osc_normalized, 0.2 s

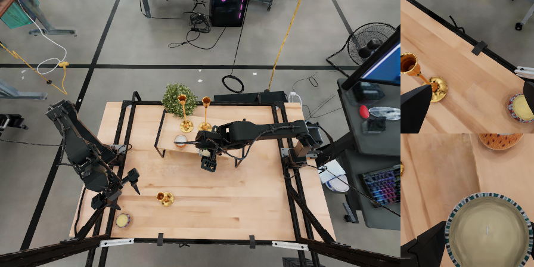R -12 -12 216, 11 39 -91, 96 -27 0, 63. L -207 285 211, -53 -45 -72, -65 76 0, 79. Camera -252 7 928, 42 1 -91, 2 -100 0

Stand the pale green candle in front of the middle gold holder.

[0.134, 0.046, -0.012, -0.002, -0.001, -0.154, 0.46, 0.000, 0.000, 0.000, 0.000, 0.000, 0.000, -1.00]
